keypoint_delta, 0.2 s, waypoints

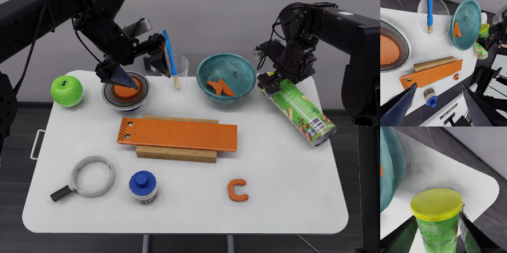R 225 666 528, -5 100 7, 86 1 51, 66. L -95 548 466, 52 85 -8, 85 -52 -7, 86. Camera 708, -1 85 53, 100 1 0

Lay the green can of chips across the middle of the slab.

R503440480511499512478498505 L500497500504498501497503502
